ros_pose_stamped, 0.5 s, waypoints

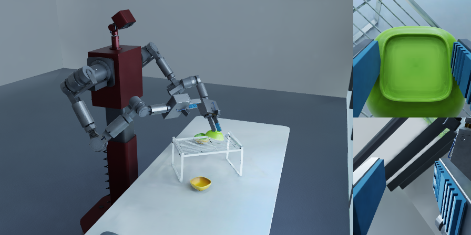R 472 -83 405, 57 82 -6, -58 34 -74, 35. L 552 33 239, 49 -45 -74, -29 -89 35, 48. Camera 949 -1678 939, -32 88 -34, 94 34 0
right_pose: {position: {x: 0.4724, y: -0.0832, z: 0.4049}, orientation: {x: -0.571, y: 0.454, z: 0.043, w: 0.682}}
right_gripper: {position: 0.0346}
left_pose: {position: {x: 0.5516, y: 0.0325, z: 0.2389}, orientation: {x: 0.929, y: -0.088, z: 0.286, w: 0.217}}
left_gripper: {position: 0.0482}

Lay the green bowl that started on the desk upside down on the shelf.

right_pose: {position: {x: 0.4725, y: -0.0831, z: 0.4055}, orientation: {x: -0.575, y: 0.452, z: 0.044, w: 0.680}}
right_gripper: {position: 0.0355}
left_pose: {position: {x: 0.5609, y: 0.0415, z: 0.2311}, orientation: {x: 0.901, y: -0.237, z: 0.351, w: 0.094}}
left_gripper: {position: 0.0040}
